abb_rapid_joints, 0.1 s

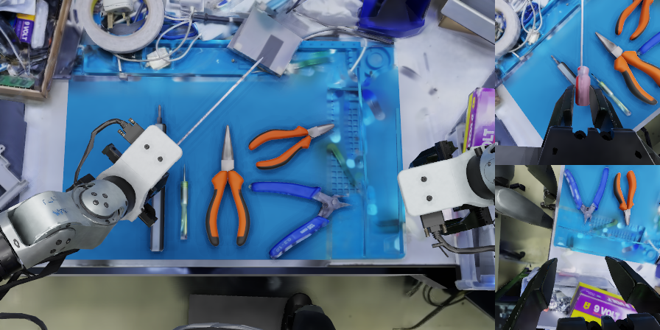R joints -70 -86 60 7 25 -7 83, 254 -221 112, -8 32 -94, 97 24 -1, 67. L joints -75 76 -73 -25 -94 41 22, 287 111 53, 48 -31 -82, -65 -75 -10, 19. Camera 141 5 847, 19 -1 -98, 4 -100 2
T_ROB_R: MoveAbsJ [-70.3,-85.6,60.2,7.2,24.7,-7.2,82.5], vmax, fine, tool0;
T_ROB_R: g_MoveTo 66.8;
T_ROB_L: MoveAbsJ [-75.3,76.5,-72.7,-24.9,-94.0,41.2,22.1], vmax, fine, tool0;
T_ROB_L: g_MoveTo 19.4;

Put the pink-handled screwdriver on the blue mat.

T_ROB_R: g_MoveTo 68.1;
T_ROB_L: MoveAbsJ [-68.9,82.3,-71.3,-34.8,-104.0,32.4,37.1], vmax, fine, tool0;
T_ROB_L: g_MoveTo 0.0;
